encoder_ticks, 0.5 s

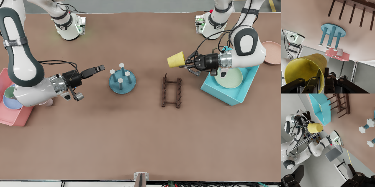R joints 6 24 5 -99 64 81 -7, 482 -176 333, -54 81 -25, -31 -46 -83, 86. L joints -2 0 -9 -140 -80 110 -61, 429 221 261, -7 -93 -36, 96 4 -29, 6. Camera 866 22 1032, -34 -2 -94, -1 100 -2
2116,2322,2100,919,2776,2972,1964,86,2027,2044,1945,457,1134,3299,1358,6

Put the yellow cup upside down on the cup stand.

2128,2447,2159,971,2895,2957,1921,86,1964,2102,1877,442,785,3309,1431,0
